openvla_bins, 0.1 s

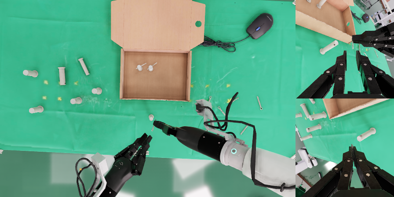R 30 81 764, -66 -20 72, 68 24 69, 2. L -4 128 767, 59 -74 33, 66 20 -72, 18. Camera 871, -1 4 -100

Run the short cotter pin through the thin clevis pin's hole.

128 127 128 128 128 128 0 128 128 128 128 128 128 42
